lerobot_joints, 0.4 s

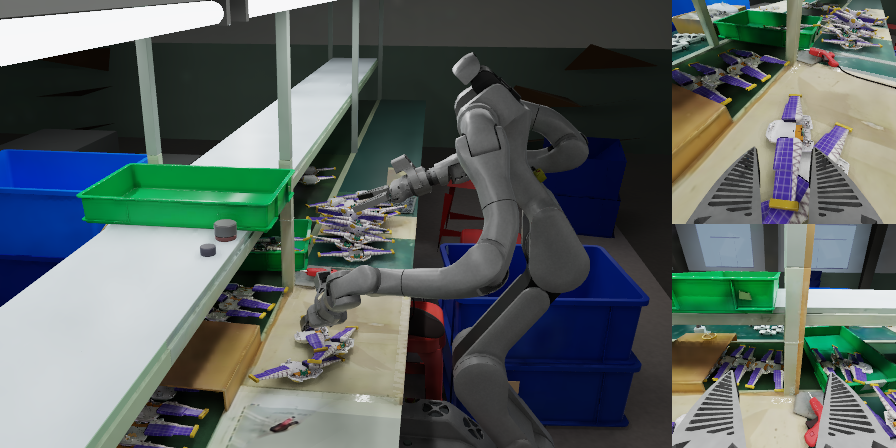R joints -128 10 6 -163 1 -18 11, 334 -254 340, 92 1 -39, 0 -100 -1, 119. L joints 69 42 4 -107 -5 19 -54, 404 144 106, 32 -67 -67, -90 -44 1, 70. Camera 104 1778 1013, 14 -93 -34, -99 -15 0
{"right_j1.pos": -127.9, "right_j2.pos": 9.7, "right_j3.pos": 6.2, "right_j4.pos": -163.1, "right_j5.pos": 0.6, "right_j6.pos": -17.7, "right_j7.pos": 11.1, "right_grip.pos": 99, "left_j1.pos": 68.6, "left_j2.pos": 41.7, "left_j3.pos": 4.1, "left_j4.pos": -106.9, "left_j5.pos": -5.0, "left_j6.pos": 19.0, "left_j7.pos": -53.8, "left_grip.pos": 58}

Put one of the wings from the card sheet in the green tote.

{"right_j1.pos": -127.9, "right_j2.pos": 9.7, "right_j3.pos": 6.2, "right_j4.pos": -163.1, "right_j5.pos": 0.6, "right_j6.pos": -17.7, "right_j7.pos": 11.1, "right_grip.pos": 99, "left_j1.pos": 61.6, "left_j2.pos": 42.6, "left_j3.pos": 9.4, "left_j4.pos": -101.4, "left_j5.pos": -3.3, "left_j6.pos": 17.7, "left_j7.pos": -58.0, "left_grip.pos": 57}
